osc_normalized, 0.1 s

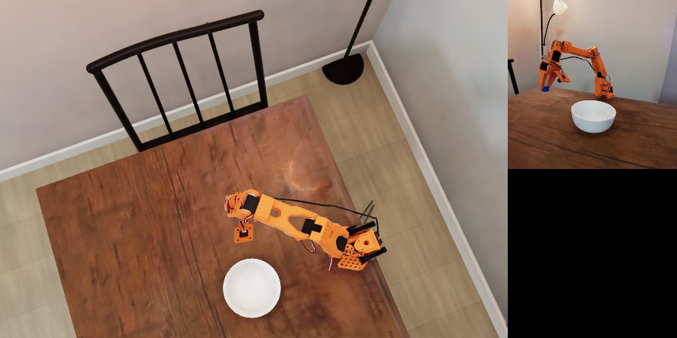R 218 -190 95, 18 -17 -97, -96 20 -21, 19. Camera 229 -25 1198, -8 -20 -98, -93 36 0

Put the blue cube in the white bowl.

[0.017, 0.039, 0.001, 0.002, -0.005, 0.027, 0.89]
